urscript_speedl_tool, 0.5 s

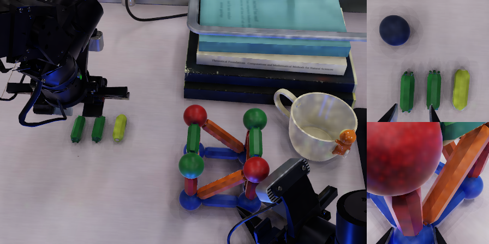R 98 591 335, -62 38 69, 74 0 67, 34. L -159 550 475, 2 94 34, 100 1 -7, 29. Camera 609, 0 77 64, 100 0 0

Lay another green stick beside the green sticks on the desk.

speedl(in_tool([0.000, 0.000, 0.000, 0.00, 0.00, 0.00]), a=5) # right
rq_move(255) # right
speedl(in_tool([-0.032, 0.116, -0.076, -0.02, -0.01, 0.01]), a=5) # left
rq_move(151) # left
